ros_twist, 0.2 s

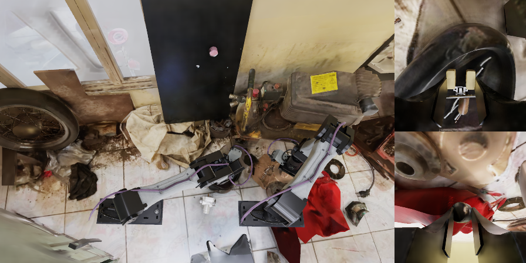R 205 -476 112, -11 -13 -99, 84 -55 -2, 27. L 249 -146 38, 53 -25 -81, -42 -91 1, 43. Camera -43 20 1324, 36 0 -93, 2 -100 1

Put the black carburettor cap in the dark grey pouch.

right_twist: {linear: {x: 0.000, y: 0.000, z: 0.000}, angular: {x: 0.00, y: 0.00, z: 0.00}}
right_gripper: {position: 0.000}
left_twist: {linear: {x: 0.002, y: 0.002, z: -0.017}, angular: {x: 0.00, y: 0.00, z: 0.00}}
left_gripper: {position: 0.000}
